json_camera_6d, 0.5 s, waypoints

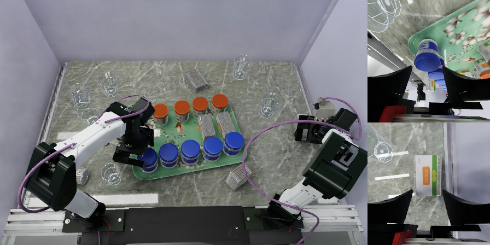R 493 45 1055, 2 -23 97, 100 7 -1, 86. L -133 116 934, -1 52 86, 23 -83 50, 86. Camera 962, 2 -51 -86
{"right": {"position": [0.493, 0.045, 1.055], "rotation": [0.070, -0.971, -0.227, 0.997, 0.073, -0.006], "gripper": 0.086}, "left": {"position": [-0.133, 0.116, 0.934], "rotation": [-0.974, -0.198, 0.110, 0.226, -0.833, 0.505], "gripper": 0.086}}

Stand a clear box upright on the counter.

{"right": {"position": [0.498, 0.039, 1.059], "rotation": [0.071, -0.969, -0.235, 0.997, 0.077, -0.014], "gripper": 0.086}, "left": {"position": [-0.166, 0.084, 0.880], "rotation": [-0.919, -0.376, 0.122, 0.392, -0.832, 0.391], "gripper": 0.086}}
